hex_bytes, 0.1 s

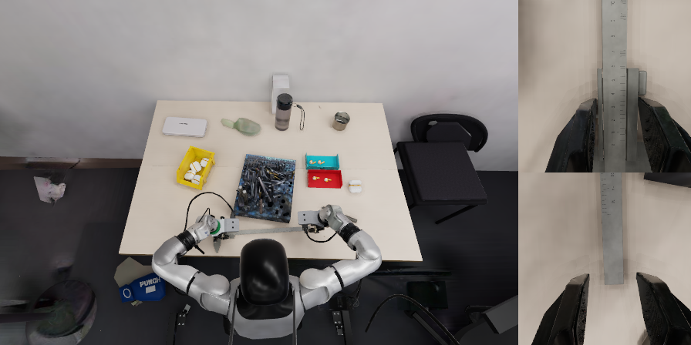R 190 1039 284, -35 94 -3, -2 2 100, 33. L -136 1063 263, 37 93 2, 5 0 -100, 29. Camera 1076, -1 89 45, 100 1 0

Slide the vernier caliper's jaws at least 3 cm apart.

8077FA80C7FD8197FC95D800800800800800800FFF
